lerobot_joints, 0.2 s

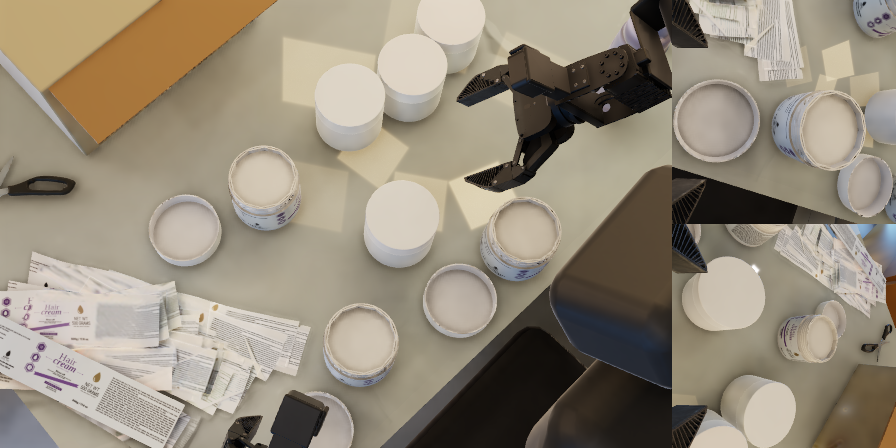R joints -29 -88 56 -140 -69 26 -6, 359 -160 169, 46 54 -70, 76 -64 0, 108. L joints -6 102 -51 -143 46 23 -5, 221 236 90, 21 -44 -87, -92 -40 -2, 108. Camera 119 271 1214, 24 -22 -95, -68 -74 0
{"right_j1.pos": -29.3, "right_j2.pos": -88.2, "right_j3.pos": 56.3, "right_j4.pos": -140.0, "right_j5.pos": -69.2, "right_j6.pos": 25.6, "right_j7.pos": -6.4, "right_grip.pos": 100, "left_j1.pos": -5.6, "left_j2.pos": 102.0, "left_j3.pos": -50.9, "left_j4.pos": -142.8, "left_j5.pos": 46.0, "left_j6.pos": 23.4, "left_j7.pos": -4.9, "left_grip.pos": 100}

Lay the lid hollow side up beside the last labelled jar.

{"right_j1.pos": -29.3, "right_j2.pos": -88.2, "right_j3.pos": 56.3, "right_j4.pos": -140.0, "right_j5.pos": -69.2, "right_j6.pos": 25.6, "right_j7.pos": -6.4, "right_grip.pos": 100, "left_j1.pos": -6.1, "left_j2.pos": 117.1, "left_j3.pos": -62.2, "left_j4.pos": -140.3, "left_j5.pos": 46.9, "left_j6.pos": 0.6, "left_j7.pos": -3.2, "left_grip.pos": 100}
